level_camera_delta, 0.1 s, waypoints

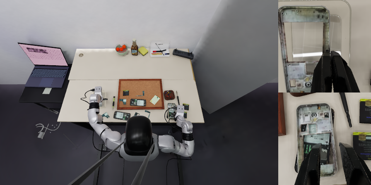R 287 949 281, 9 77 63, 99 0 -14, 25. L -321 948 410, -6 90 42, 100 3 10, 1. Camera 1002, -1 90 44, 100 1 0

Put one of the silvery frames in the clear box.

R500500500499500500501 L499526500498501501499
